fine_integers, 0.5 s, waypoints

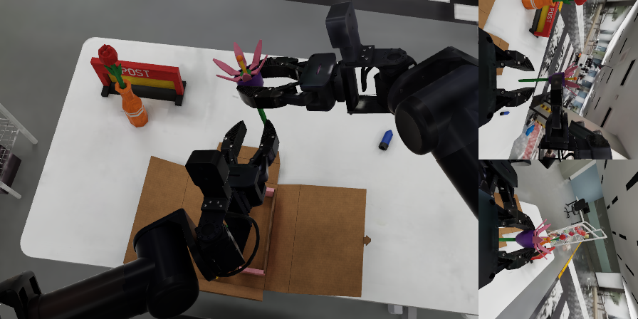R 536 57 304, 14 90 -41, 95 -25 -21, 43. L 473 39 248, 95 -14 -29, -2 -93 36, 42. Camera 141 28 926, 37 4 -93, 12 -99 0
53618,5729,30371,-17633,-11809,-9388,4293,47267,3903,24774,22774,2840,16492,4249

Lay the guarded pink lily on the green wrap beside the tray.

53611,5734,30370,-17636,-11811,-9392,0,50298,3775,25296,22586,3095,16389,3259
